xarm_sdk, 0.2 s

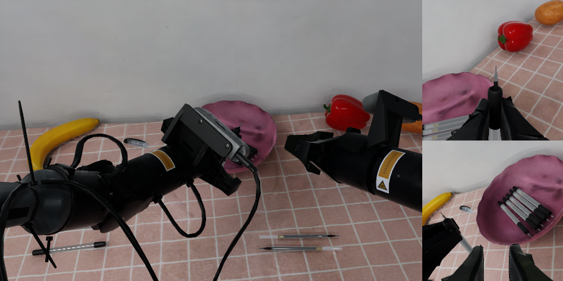R 368 -80 190, 74 54 -40, 26 -78 -57, 17. L 407 17 169, 68 -65 -33, -73 -66 -20, 9. Camera 22 23 557, 70 4 -71, -1 -100 -7
right.set_servo_cartesian([368.4, -80.0, 189.7, -125.5, -46.0, -26.6])
right.set_gripper_position(147)
left.set_servo_cartesian([406.9, 17.1, 168.5, -148.2, -67.3, -77.7])
left.set_gripper_position(73)

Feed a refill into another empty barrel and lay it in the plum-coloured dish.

right.set_servo_cartesian([358.1, -97.1, 166.0, -131.3, -35.6, -30.4])
right.set_gripper_position(150)
left.set_servo_cartesian([414.8, 13.1, 168.5, -136.7, -56.0, -88.2])
left.set_gripper_position(41)
